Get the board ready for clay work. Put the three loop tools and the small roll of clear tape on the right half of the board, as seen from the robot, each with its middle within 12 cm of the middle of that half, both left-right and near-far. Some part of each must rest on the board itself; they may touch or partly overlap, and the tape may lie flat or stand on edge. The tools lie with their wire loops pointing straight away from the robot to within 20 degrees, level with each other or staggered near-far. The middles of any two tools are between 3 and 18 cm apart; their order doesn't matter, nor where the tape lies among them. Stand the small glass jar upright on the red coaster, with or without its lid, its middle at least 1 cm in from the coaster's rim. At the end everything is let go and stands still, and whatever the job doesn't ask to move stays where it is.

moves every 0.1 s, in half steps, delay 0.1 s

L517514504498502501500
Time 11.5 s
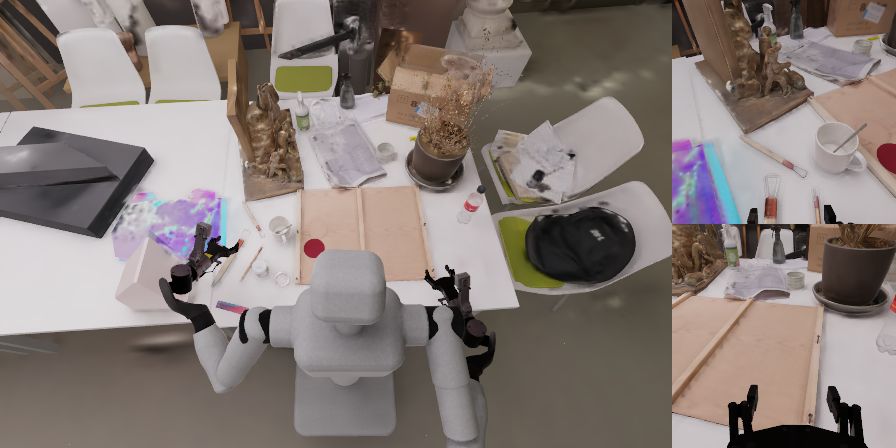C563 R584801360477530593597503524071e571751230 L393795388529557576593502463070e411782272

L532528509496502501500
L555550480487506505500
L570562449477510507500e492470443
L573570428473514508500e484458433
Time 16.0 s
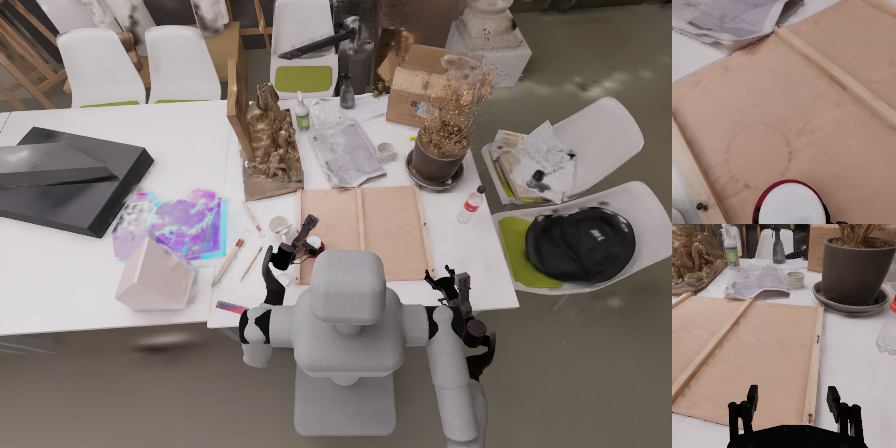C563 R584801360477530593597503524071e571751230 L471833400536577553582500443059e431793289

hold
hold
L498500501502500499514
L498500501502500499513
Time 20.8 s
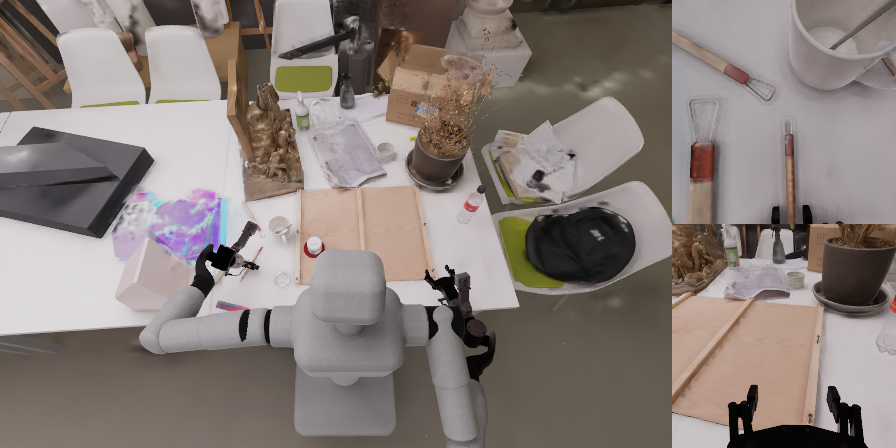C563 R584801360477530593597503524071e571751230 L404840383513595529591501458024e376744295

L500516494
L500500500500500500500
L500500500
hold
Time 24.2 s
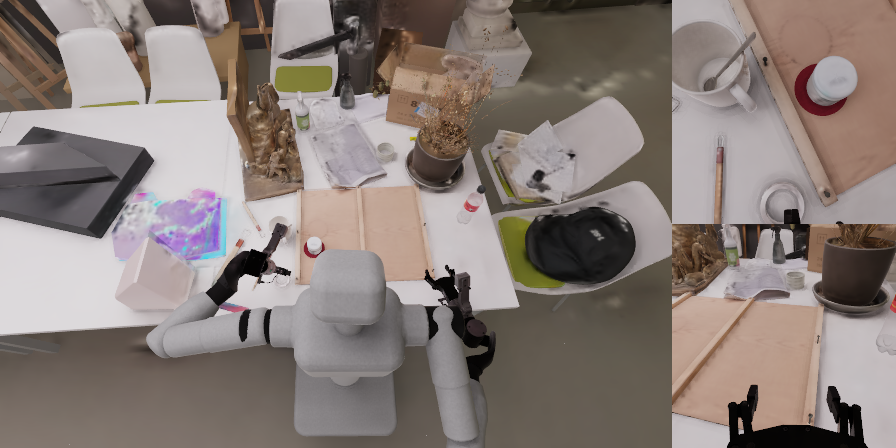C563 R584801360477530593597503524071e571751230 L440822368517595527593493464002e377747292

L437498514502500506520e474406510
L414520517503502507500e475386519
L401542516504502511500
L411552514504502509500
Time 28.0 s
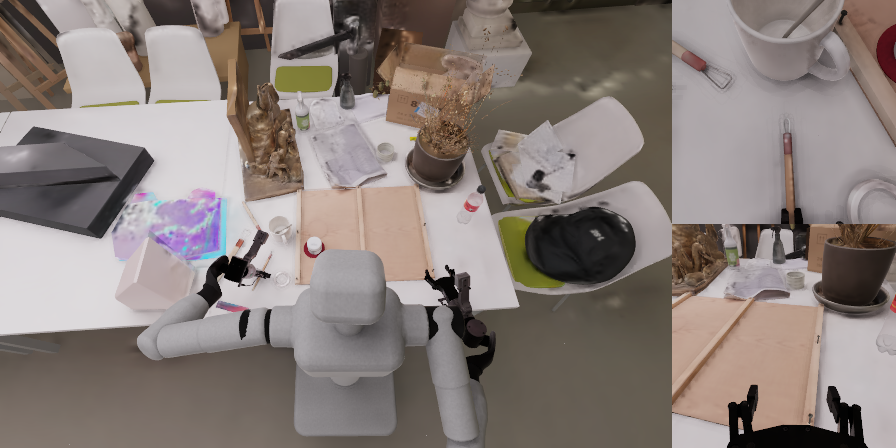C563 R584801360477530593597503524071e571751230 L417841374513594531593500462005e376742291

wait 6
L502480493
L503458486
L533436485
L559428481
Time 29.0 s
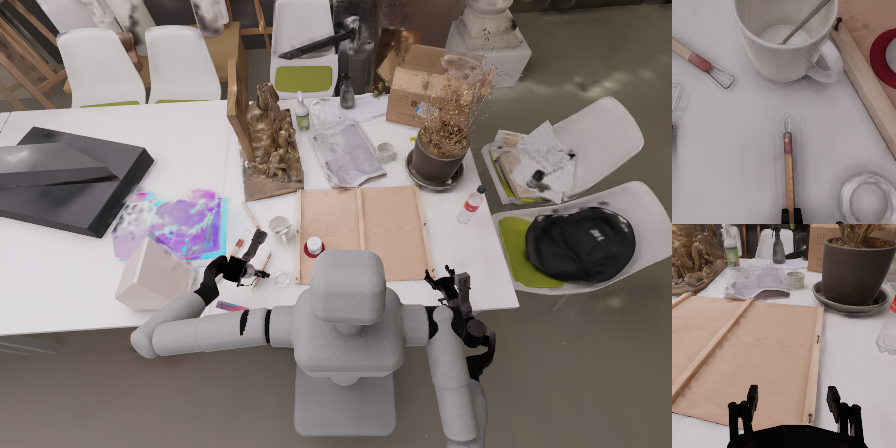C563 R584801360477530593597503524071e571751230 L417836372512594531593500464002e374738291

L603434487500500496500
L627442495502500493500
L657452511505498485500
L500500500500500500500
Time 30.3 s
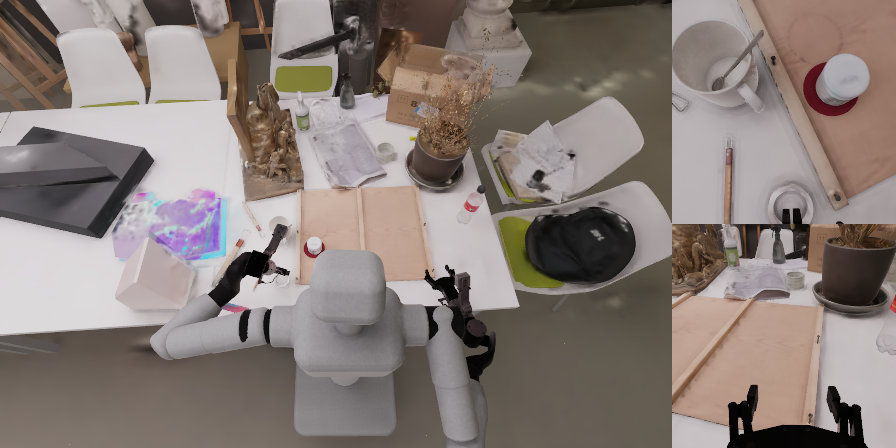C563 R584801360477530593597503524071e571751230 L438823370512595528594498465010e379751293

L442512543474508510500e487456591
L422526537479504513500
L408532528485498512500
L428542509492494507500
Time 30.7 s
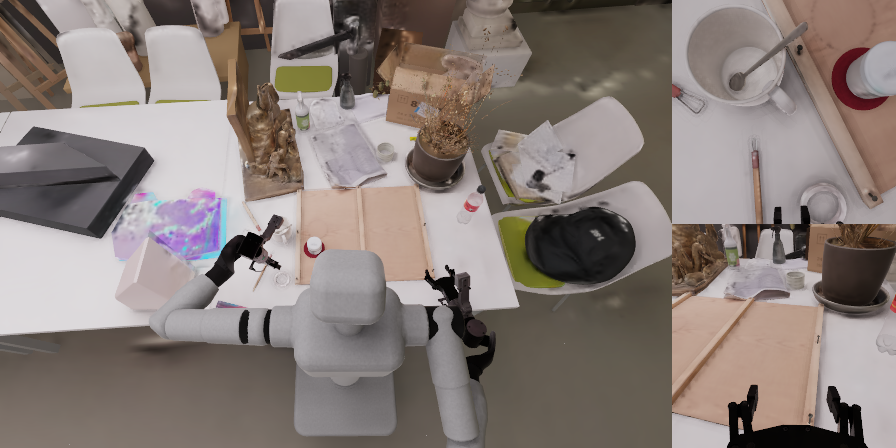C563 R584801360477530593597503524071e571751230 L427827376508599513592498461020e378746304

L453546501500494504500
L479542495e497486503
L493536492e497488510
L496516500
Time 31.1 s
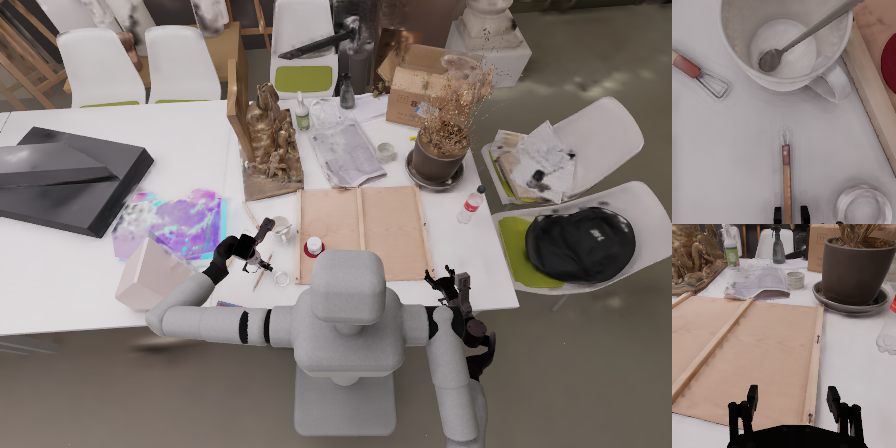C563 R584801360477530593597503524071e571751230 L419835376505599512593499464020e377743306

L497504503
L499498503
hold
hold
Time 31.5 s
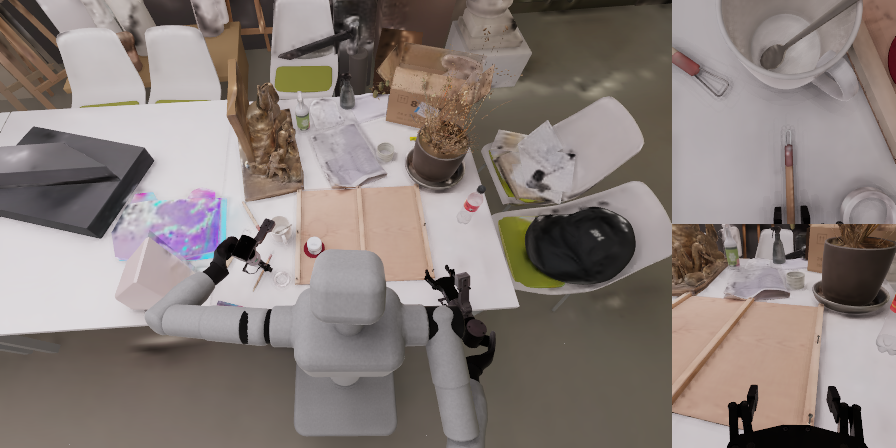C563 R584801360477530593597503524071e571751230 L418837376505599512593500464020e377743306

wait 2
L502504499
L501508497
L499510498
L497512497
L497512497
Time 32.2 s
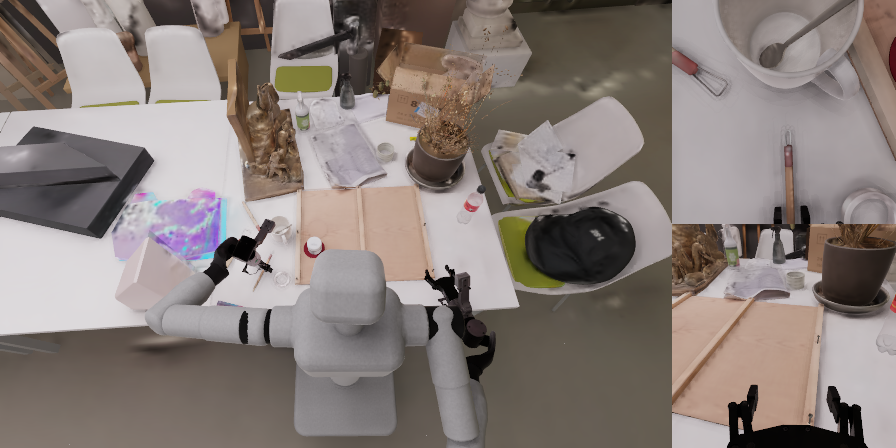C563 R584801360477530593597503524071e571751230 L418838376505599512593500464020e377743306

L499510496e498490507
L499510498e497488510
L496508501
L496504501
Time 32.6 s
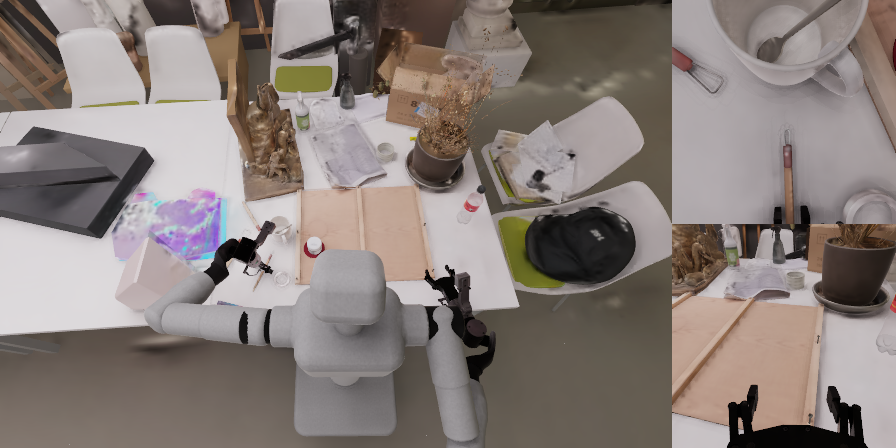C563 R584801360477530593597503524071e571751230 L418840376505599512593500464020e376742307

L498504501
L499506503
L498508501
L500508500
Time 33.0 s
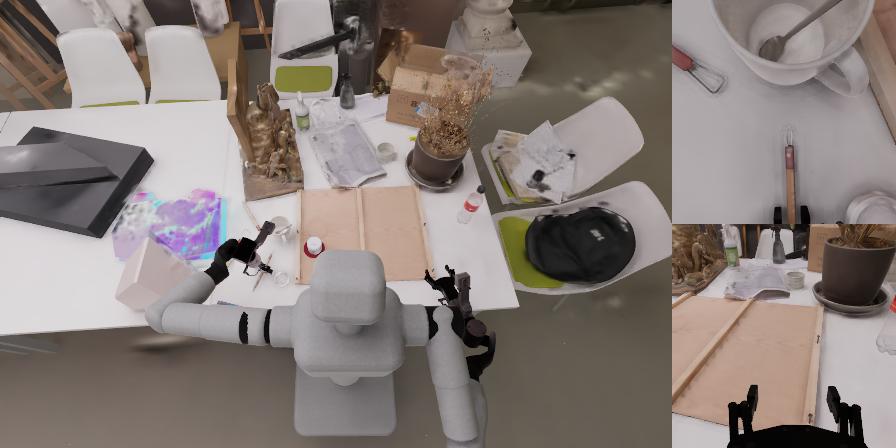C563 R584801360477530593597503524071e571751230 L418840376505599512593500464020e377742308

L500508500
L500508500e499492509
L500500500
L500500500
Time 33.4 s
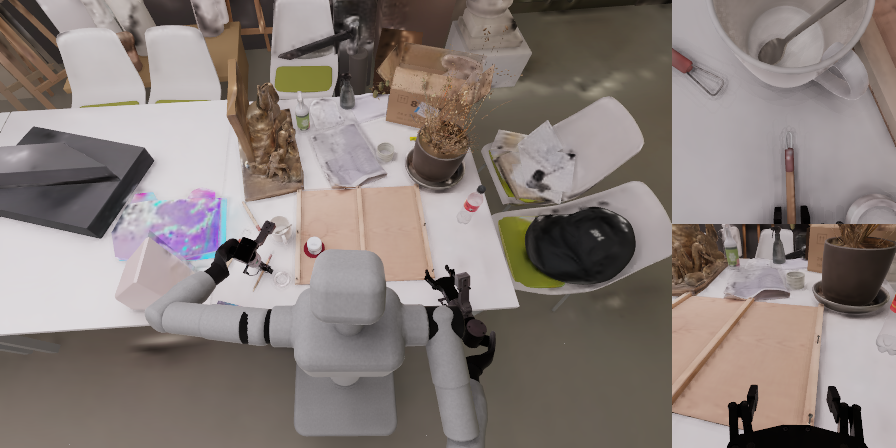C563 R584801360477530593597503524071e571751230 L418841376505599512593500464020e377742308

hold
hold
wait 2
L498500501502500499492
L500502500502500499492
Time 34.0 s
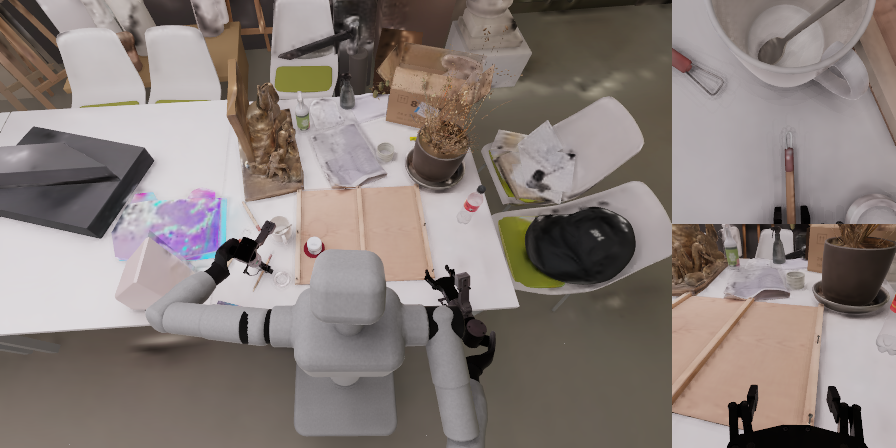C563 R584801360477530593597503524071e571751230 L418841376505599512593500464018e377743308

L499504498500500500492
L502504499
L500504500500500500495
hold
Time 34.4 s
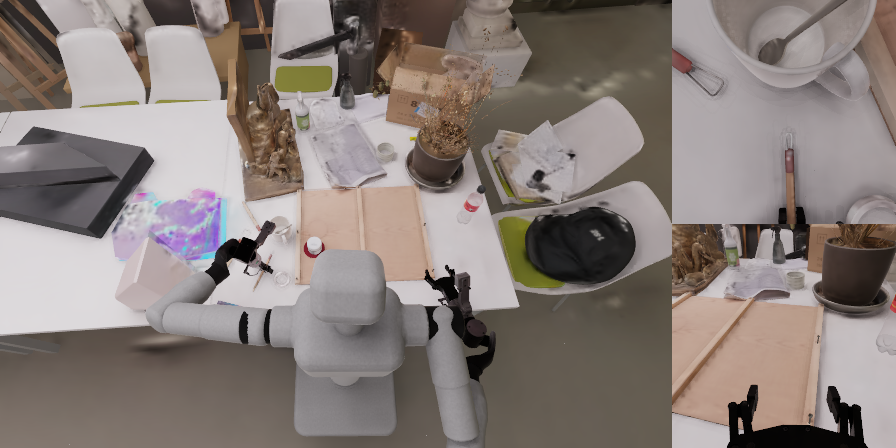C563 R584801360477530593597503524071e571751230 L418841377505599512593500464009e377743308

hold
hold
hold
hold
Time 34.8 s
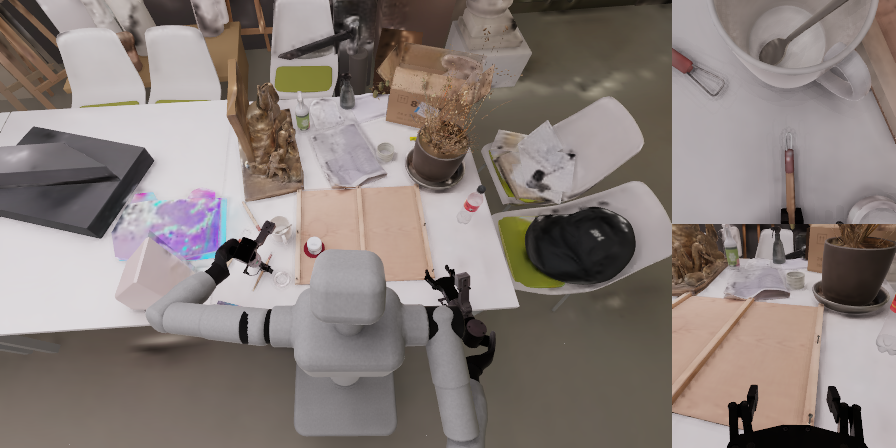C563 R584801360477530593597503524071e571751230 L418841377505599512593500464006e377743308

L501500497500500500508
L501500497
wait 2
L499498498
L499494498
L500492500
L501490502
L501492504
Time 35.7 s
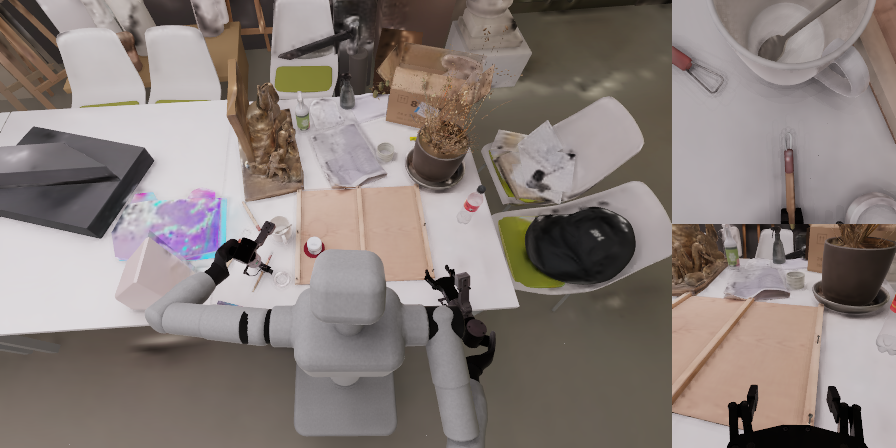C563 R584801360477530593597503524071e571751230 L418841376505599512593500464006e377742308

L500494506
L500494506
L500494506
L500496506
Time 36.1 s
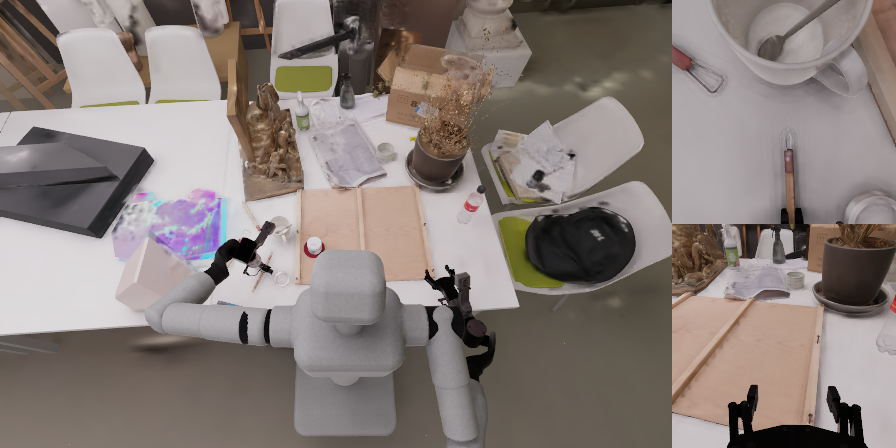C563 R584801360477530593597503524071e571751230 L418840376505599512593500464006e377742308

L500498504
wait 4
L503486497
L509472494
L527456492
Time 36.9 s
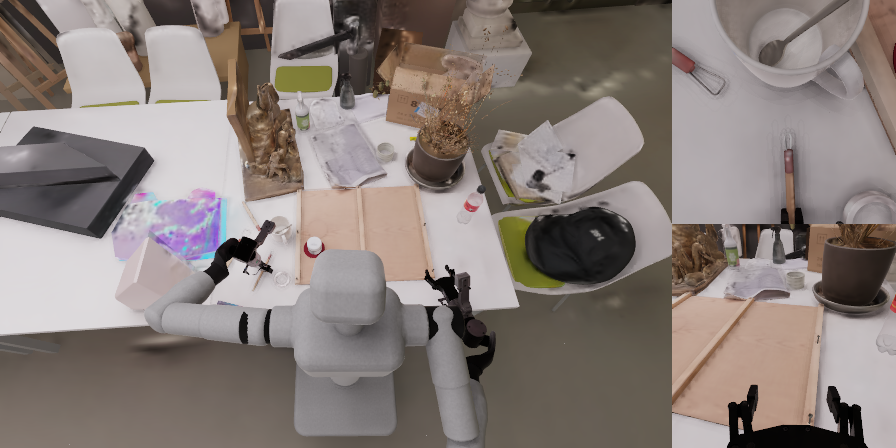C563 R584801360477530593597503524071e571751230 L419837376505599512593500464006e376741308

L541448490
L571446489503498497500
L593448491505496496500
L614456495505494491500
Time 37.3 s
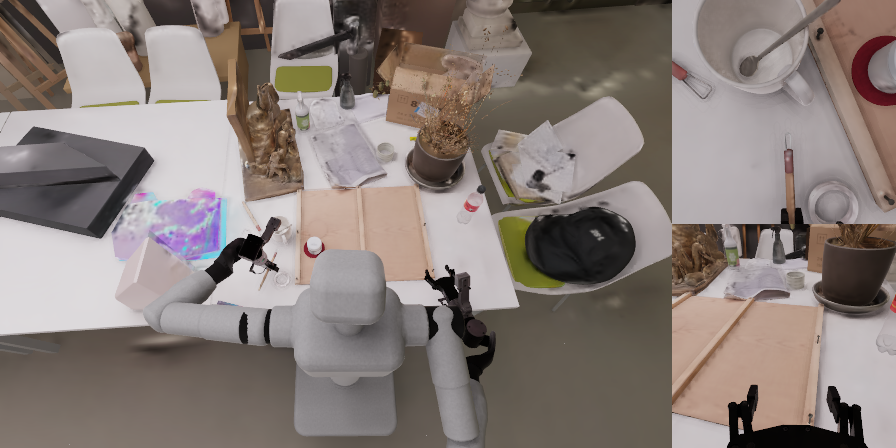C563 R584801360477530593597503524071e571751230 L428828374505599512594500466006e377741308

L622464499507490491500
L623474501507488491500
L627480501504490490500e540544564
L626484508504488488500e548542571
